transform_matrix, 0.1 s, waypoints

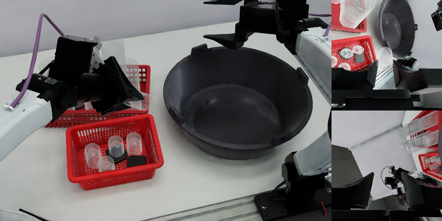R 335 -173 333, 66 72 -20, -35 7 -93, 75. L 226 45 228, 49 -68 -54, -22 -70 68, 39. Camera -434 140 885, 67 -18 -72, -26 -97 0
right matrix: 0.661 -0.355 0.661 0.335 -0.686 0.070 0.724 -0.173 -0.303 -0.932 -0.197 0.333; gripper: 0.075
left matrix: 0.843 -0.224 0.488 0.226 0.209 -0.700 -0.683 0.045 0.495 0.678 -0.544 0.228; gripper: 0.039

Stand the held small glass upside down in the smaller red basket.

right matrix: 0.647 -0.388 0.657 0.337 -0.692 0.063 0.719 -0.178 -0.320 -0.920 -0.227 0.317
left matrix: 0.858 -0.173 0.483 0.215 0.095 -0.872 -0.480 0.056 0.504 0.458 -0.732 0.203; gripper: 0.000
